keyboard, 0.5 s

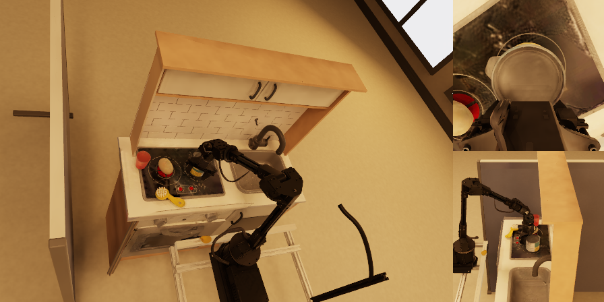R 273 880 572, 0 100 0, 97 0 -26, 44. Camera 912, 32 75 58, 92 -40 0

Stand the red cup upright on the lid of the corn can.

> a26 r28 s18 i2 q8 l2 z7
